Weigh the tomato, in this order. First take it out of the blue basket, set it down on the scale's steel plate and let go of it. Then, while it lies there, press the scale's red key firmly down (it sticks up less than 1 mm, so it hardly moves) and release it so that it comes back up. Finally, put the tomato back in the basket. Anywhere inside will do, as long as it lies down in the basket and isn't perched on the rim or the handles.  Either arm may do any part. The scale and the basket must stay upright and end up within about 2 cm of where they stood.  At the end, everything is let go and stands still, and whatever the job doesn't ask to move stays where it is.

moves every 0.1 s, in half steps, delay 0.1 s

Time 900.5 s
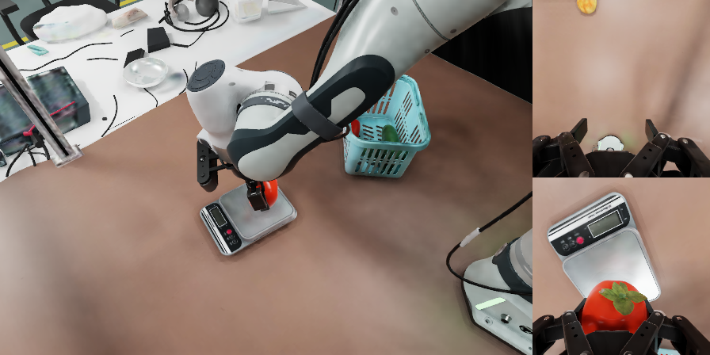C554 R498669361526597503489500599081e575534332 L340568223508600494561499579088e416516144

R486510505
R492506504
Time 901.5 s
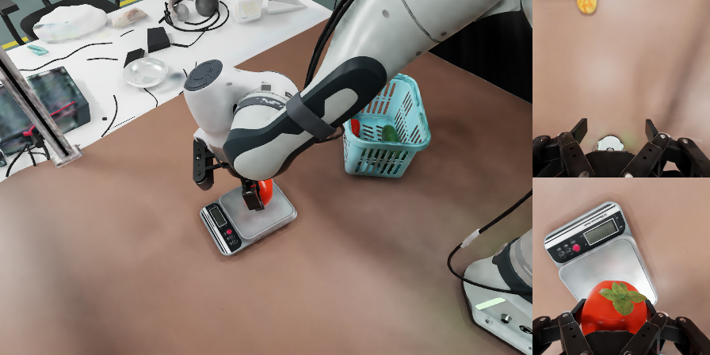C554 R496670362524597503490500599087e574535333 L340568223508600494561499579088e416516144

R500498496
R498494492
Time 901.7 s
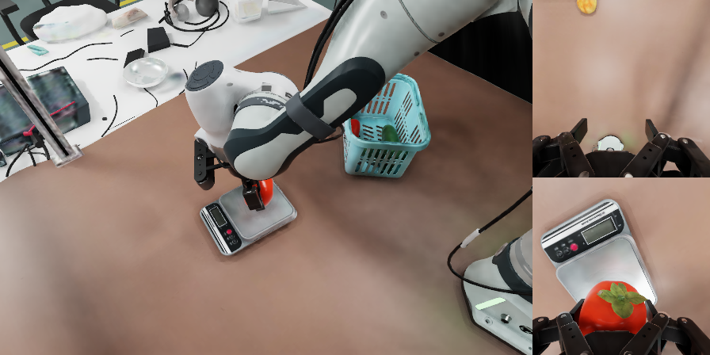C554 R496671363525597503490500600088e574536333 L340568223508600494561499579088e416516144

R498494492
R498494492
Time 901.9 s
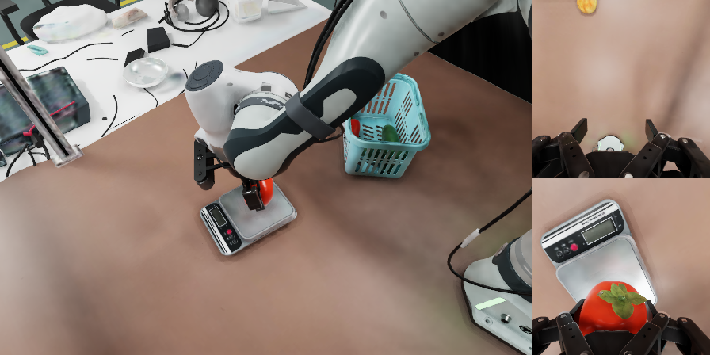C554 R496671362525597503490500599088e573536333 L340568223508600494561499579088e416516144

R500494496
R502496498
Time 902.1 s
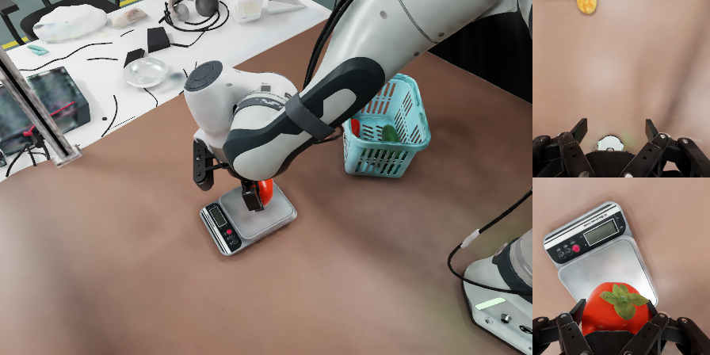C554 R495670362524597502490500599088e573536333 L340568223508600494561499579088e416516144

R504496498
R504472498
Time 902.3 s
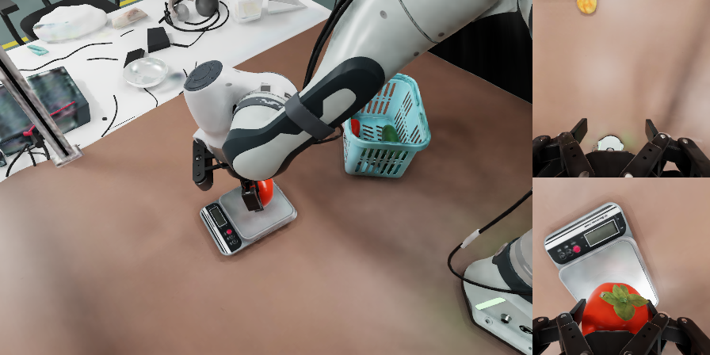C554 R495670362524597502490500599088e574536333 L340568223508600494561499579088e416516144

R504446500500500502500
R502398496500500508500
R502360494499500516500
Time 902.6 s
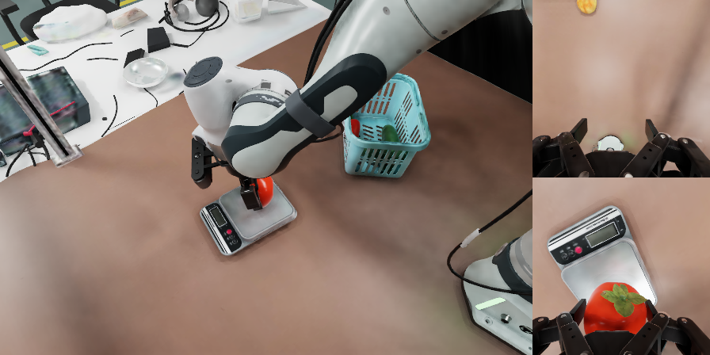C554 R494668362523597502490500599088e575534332 L340568223508600494561499579088e416516144

R470372455499500522460
R444400415499498526460
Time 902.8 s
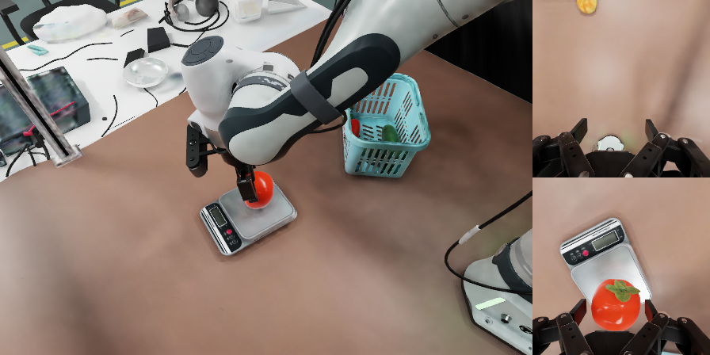C554 R491658361517598501490501600086e579531331 L340568223508600494561499579088e416516144

R425468384499498524460
R412526374499500524460
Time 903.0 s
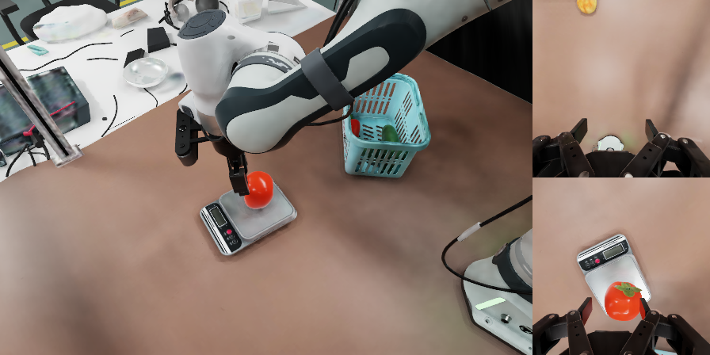C554 R485649356510599501489501599069e582528328 L340568223508600494561499579088e416516144

R438594409501504516460
R464642446502506508460
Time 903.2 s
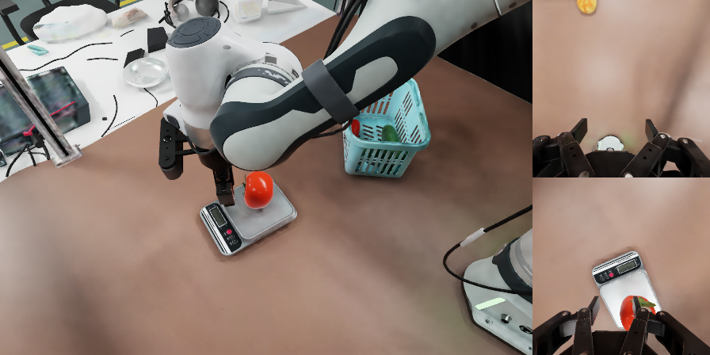C554 R479649346504600500487500599049e581528326 L340568223508600494561499579088e416516144

R489650483502506502460
R498640506504504498466
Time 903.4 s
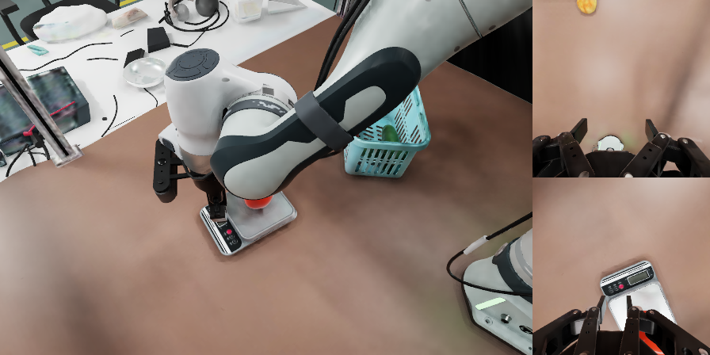C554 R476658340501600499487502599029e577531326 L340568223508600494561499579088e416516144

R499610514506504498476
R499582512508504500486
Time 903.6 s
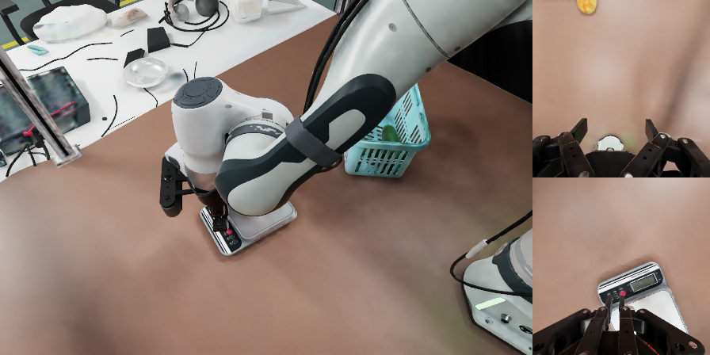C554 R476667340502600497488503599013e573534328 L340568223508600494561499579088e416516144

R498558508508504500500
R500544506508502500500
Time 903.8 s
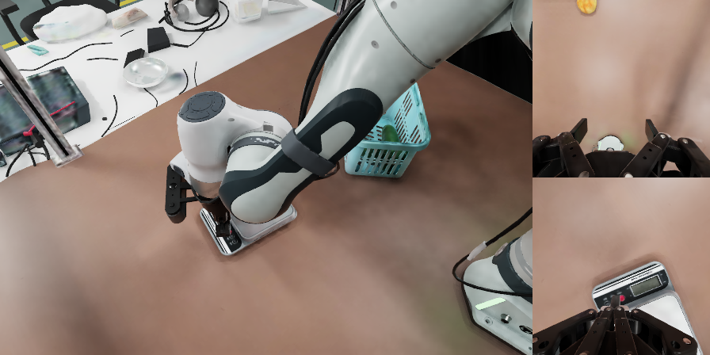C554 R477675341502600497488503599000e570537330 L340568223508600494561499579088e416516144

R500528506508502500500
R500518508508502500500
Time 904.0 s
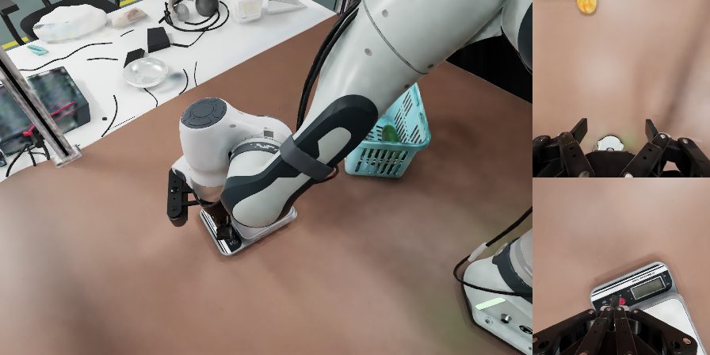C554 R477677340502600497488503599000e569538331 L340568223508600494561499579088e416516144

R500512508510502500500
R500510508510502500500
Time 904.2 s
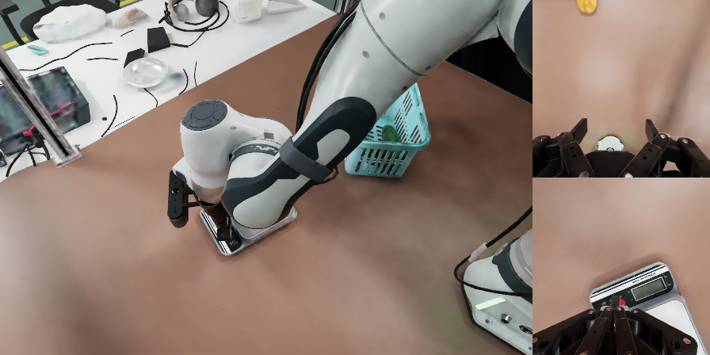C554 R477678340501600497488503599000e569539331 L340568223508600494561499579088e416516144

R500510506508502498500
R502510506508502498500
